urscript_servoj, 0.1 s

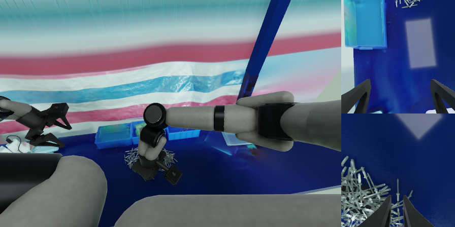R joints -46 -2 -78 -79 -78 -68 -54, 331 128 46, 1 1 -100, -84 54 -1, 14. L joints 19 112 6 -98 40 -22 -64, 416 426 150, 5 -46 -88, -99 -11 0, 73. Torso joints 658. Base. Camera 63 62 618, 70 0 -71, -1 -100 0
servoj([-0.7981, -0.0358, -1.3561, -1.3727, -1.3649, -1.1857, -0.9444]) # right
rq_move(215) # right
servoj([0.3356, 1.9542, 0.1081, -1.7162, 0.6983, -0.3765, -1.1188]) # left
rq_move(48) # left
set_torso([0.658])
set_base([0.000, 0.000, 0.0000])

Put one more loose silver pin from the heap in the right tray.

servoj([-0.7821, -0.0423, -1.3561, -1.3564, -1.3966, -1.1871, -0.9271]) # right
rq_move(213) # right
rq_move(46) # left
